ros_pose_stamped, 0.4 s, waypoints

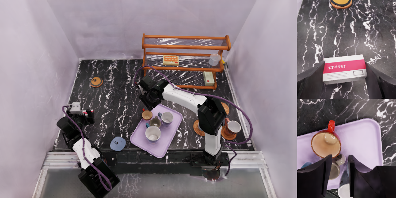R 272 13 106, 25 30 -92, 69 -73 -5, 25. L 242 388 98, 96 0 -29, 1 -100 1, 68. Camera -185 0 942, 52 3 -85, 0 -100 -3
right_pose: {position: {x: 0.2719, y: 0.0135, z: 0.1056}, orientation: {x: -0.912, y: -0.359, z: -0.174, w: 0.094}}
right_gripper: {position: 0.0254}
left_pose: {position: {x: 0.2424, y: 0.3876, z: 0.0983}, orientation: {x: 0.803, y: 0.006, z: 0.596, w: 0.003}}
left_gripper: {position: 0.0684}

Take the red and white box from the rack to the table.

right_pose: {position: {x: 0.2667, y: 0.0183, z: 0.1006}, orientation: {x: -0.909, y: -0.367, z: -0.172, w: 0.100}}
right_gripper: {position: 0.0263}
left_pose: {position: {x: 0.2232, y: 0.4190, z: 0.0911}, orientation: {x: 0.793, y: -0.033, z: 0.608, w: 0.022}}
left_gripper: {position: 0.0278}
